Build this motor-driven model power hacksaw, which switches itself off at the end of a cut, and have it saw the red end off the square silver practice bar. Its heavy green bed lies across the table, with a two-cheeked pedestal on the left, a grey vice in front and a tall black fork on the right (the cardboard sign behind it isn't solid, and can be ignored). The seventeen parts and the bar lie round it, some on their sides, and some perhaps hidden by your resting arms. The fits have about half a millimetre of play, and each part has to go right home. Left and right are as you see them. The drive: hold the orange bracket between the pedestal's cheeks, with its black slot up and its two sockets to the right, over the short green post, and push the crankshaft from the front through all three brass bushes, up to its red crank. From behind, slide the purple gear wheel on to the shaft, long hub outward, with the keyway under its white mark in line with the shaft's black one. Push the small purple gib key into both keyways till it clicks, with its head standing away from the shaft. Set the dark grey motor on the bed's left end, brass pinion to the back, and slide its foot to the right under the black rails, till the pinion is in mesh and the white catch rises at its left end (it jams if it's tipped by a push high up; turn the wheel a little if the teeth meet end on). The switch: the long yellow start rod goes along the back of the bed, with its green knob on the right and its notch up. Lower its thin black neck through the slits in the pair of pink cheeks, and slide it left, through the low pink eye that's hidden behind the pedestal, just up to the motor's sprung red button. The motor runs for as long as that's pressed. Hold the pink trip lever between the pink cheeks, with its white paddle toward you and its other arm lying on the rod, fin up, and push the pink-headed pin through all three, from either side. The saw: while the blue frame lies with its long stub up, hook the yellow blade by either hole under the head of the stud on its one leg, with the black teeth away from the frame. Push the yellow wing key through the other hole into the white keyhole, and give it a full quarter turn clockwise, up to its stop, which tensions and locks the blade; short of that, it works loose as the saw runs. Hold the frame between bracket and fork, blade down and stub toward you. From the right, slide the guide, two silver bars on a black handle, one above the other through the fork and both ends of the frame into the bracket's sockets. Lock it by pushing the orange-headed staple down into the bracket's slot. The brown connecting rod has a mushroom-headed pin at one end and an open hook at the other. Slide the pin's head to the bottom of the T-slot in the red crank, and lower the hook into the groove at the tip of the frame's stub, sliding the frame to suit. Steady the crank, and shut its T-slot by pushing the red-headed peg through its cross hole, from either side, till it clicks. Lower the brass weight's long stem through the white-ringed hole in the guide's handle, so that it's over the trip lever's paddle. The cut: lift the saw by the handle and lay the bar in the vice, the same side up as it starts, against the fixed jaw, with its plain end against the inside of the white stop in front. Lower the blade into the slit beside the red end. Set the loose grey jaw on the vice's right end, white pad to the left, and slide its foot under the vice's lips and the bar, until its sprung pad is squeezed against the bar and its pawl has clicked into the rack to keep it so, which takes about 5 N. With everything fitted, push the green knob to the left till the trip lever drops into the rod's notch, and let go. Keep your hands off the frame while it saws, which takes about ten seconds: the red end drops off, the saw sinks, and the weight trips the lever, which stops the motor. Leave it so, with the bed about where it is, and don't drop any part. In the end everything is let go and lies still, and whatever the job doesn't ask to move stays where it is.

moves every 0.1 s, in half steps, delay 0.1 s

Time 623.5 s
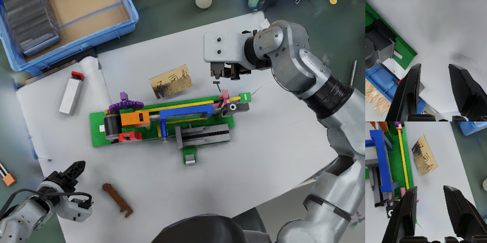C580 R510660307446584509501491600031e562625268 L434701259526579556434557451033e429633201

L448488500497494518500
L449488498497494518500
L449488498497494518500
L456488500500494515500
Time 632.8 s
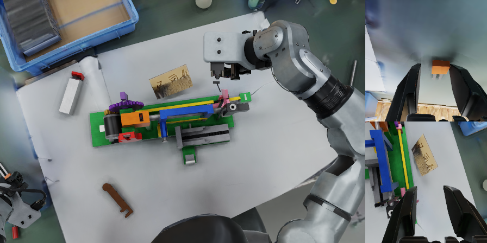C580 R510660307446584509501491600031e562625268 L393705251471589535423501436033e428637206

L490494497
L490494497
L490494497
L490494497
L490496497
L490496497
L492496498
L494496500
L494496498
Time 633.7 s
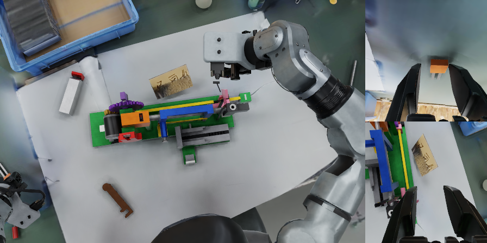C580 R510660307446584509501491600031e562625268 L392705251471589535424500435033e428637206

L494496498
L494496498
L494496498
L494496498
L494496498
L494496498
L494496498
L496498501
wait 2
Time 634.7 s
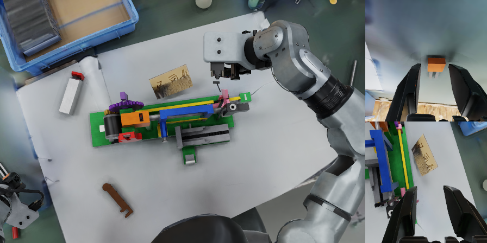C580 R510660307446584509501491600031e562625268 L391705251470589535424500435033e428637206

hold
L503500503
hold
L504502501
L504502501
L504502501
hold
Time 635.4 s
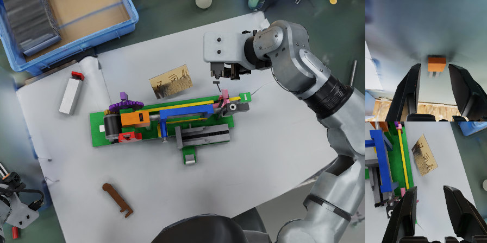C580 R510660307446584509501491600031e562625268 L392705251470589535424500435033e428637206

L500500500
L499498498
hold
hold
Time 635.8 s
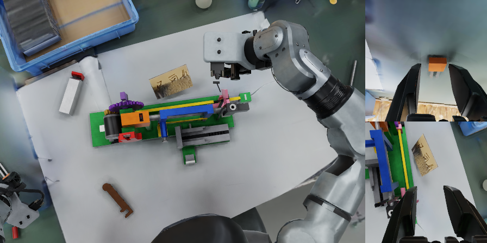C580 R510660307446584509501491600031e562625268 L392705251470589535424500435033e428637206

hold
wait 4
L499500502500500500466
L500500500500500500466
L500500500499500502481
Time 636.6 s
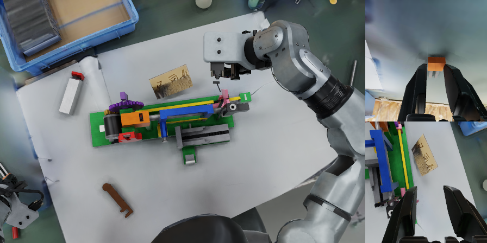C580 R510660307446584509501491600031e562625268 L392704251470589535424500435019e428637206

L500502500500500500482
L499502502500500500482
hold
hold
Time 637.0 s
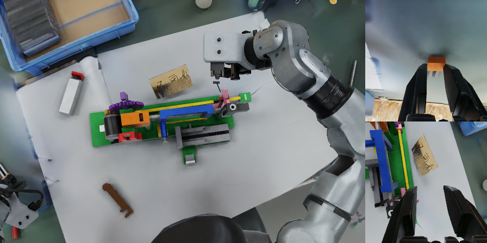C580 R510660307446584509501491600031e562625268 L391704251469589535424500434019e428637206

hold
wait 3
L502480501
L502460499
L504426499
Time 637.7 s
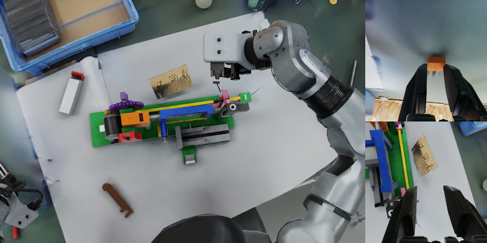C580 R510660307446584509501491600031e562625268 L391703251470589535424500435019e428636206

L504406499
L506436500
L507476498
L505498497
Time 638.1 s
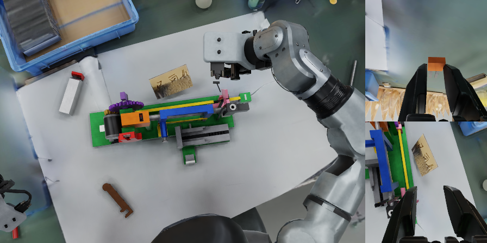C580 R510660307446584509501491600031e562625268 L391690251470588535424500435019e429631203

hold
L499496502
L498496501
L498496501
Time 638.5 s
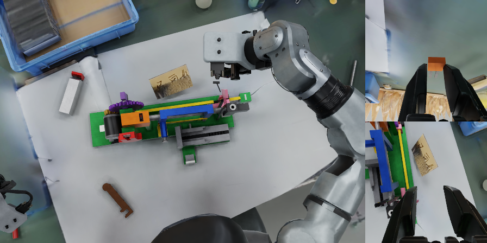C580 R510660307446584509501491600031e562625268 L392690251470589534424500435019e429630203

L499496502
L499496502
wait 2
L501498504e501500498
L503496511504498499490e500500500
L507494521509496498490e499500502
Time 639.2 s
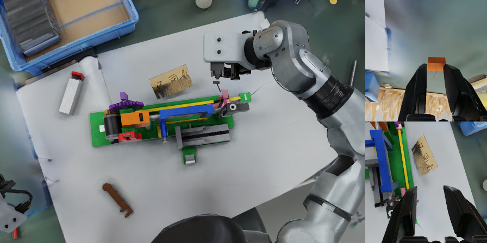C580 R510660307446584509501491600031e562625268 L392689251470589535424500435019e429630203

L511492532514494496490e498502506
L516490544517492492490e500502508
L521488552520490489490e499504512
L521484556522486488490e499504512
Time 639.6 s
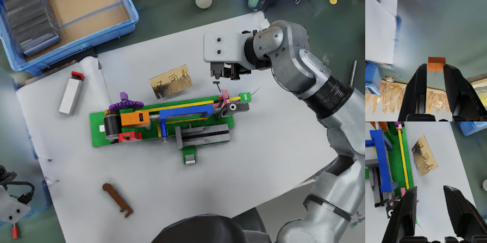C580 R510660307446584509501491600031e562625268 L394688257471586541427507432019e429631204

L523480559525484486490e500504515
L527474566528482483490e499504516
L532472570527480479490e501504519
L534470568526478474490e500502523
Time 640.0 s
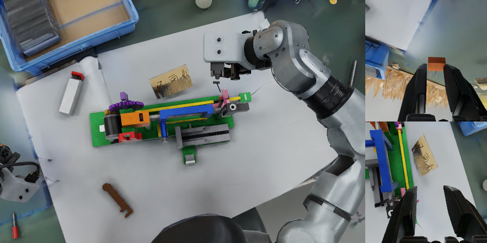C580 R510660307446584509501491600031e562625268 L398684268473582550435523428019e428631207

L537468567525476470490e502502523
L538468563522472467490e502500523
L543468560519472462490e503500526
L549466556517472457490e503498526
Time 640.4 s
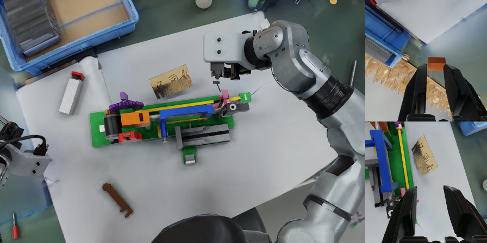C580 R510660307446584509501491600031e562625268 L405678280479579558451543424019e429632211

L555470549511472453490e505498526
L560472546508474450490e505496526
L567474542502476449490e507494527
L575474534499480446490e507492527
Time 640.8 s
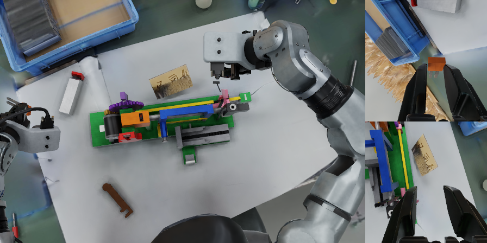C580 R510660307446584509501491600031e562625268 L414673288491579560477557421019e430631216

L582476528494482442490e509492527
L590476522490486441490e509490527
L597474516484492441490e511488528
L600472508482496441490e511488526
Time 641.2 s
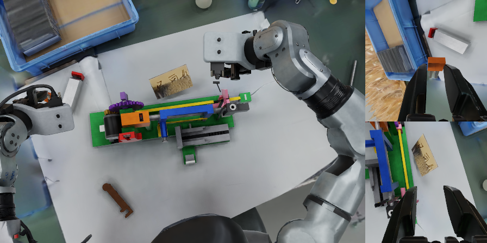C580 R510660307446584509501491600031e562625268 L428669293511582557504556418019e431630221

L605470503479500442490e511488526
L603466496477502443490e512486524
L605462491476506447490e512486522
L603458484475510449490e513486520
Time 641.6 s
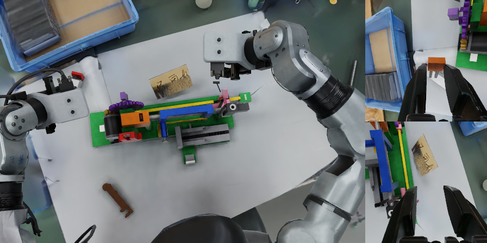C580 R510660307446584509501491600031e562625268 L445664293538581546521540411019e433627225

L598456478475514451490e513486518
L595454475476516454490e513484518
L584456474477514458490e512486516
L574456473477514464490e511488513
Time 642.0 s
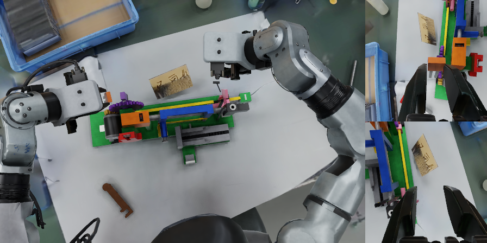C580 R510660307446584509501491600031e562625268 L463656289564571528523518404019e435625229

L566458473480516469490e511488513
L557460477485514473490e509488511
L545464482488512478490e508490509
L535474485490510483490e506494508
